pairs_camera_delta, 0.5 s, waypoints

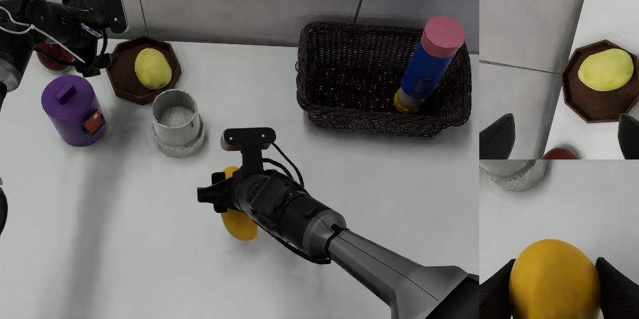R -5 39 903, -24 -6 97, 97 -7 24, 57. L -214 -205 924, 28 -15 95, 21 97 10, 75. Camera 951, 0 -41 -91

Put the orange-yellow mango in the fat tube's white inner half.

R: position x=-21 y=-36 z=-17 rotation rx=+9.6 ry=-7.3 rz=-3.1 grip=-10 | L: position x=+0 y=+0 z=+0 grip=+1
